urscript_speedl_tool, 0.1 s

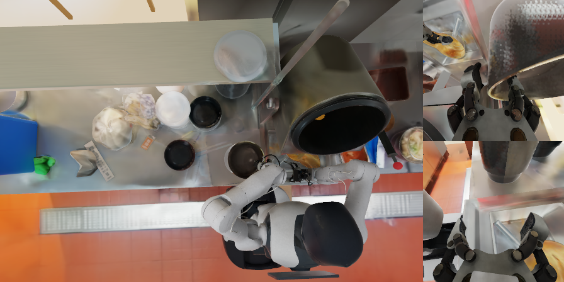R 451 1506 -93, -94 33 9, 10 0 100, 121. L 272 1289 -34, -1 98 18, -99 -4 15, 54. Camera 1579, 0 100 7, 100 0 0

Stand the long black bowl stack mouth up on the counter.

speedl(in_tool([0.000, 0.000, 0.000, 0.00, 0.00, 0.00]), a=5) # right
rq_move(0) # right
speedl(in_tool([0.021, 0.012, 0.006, -0.52, 0.30, 0.34]), a=5) # left
rq_move(139) # left
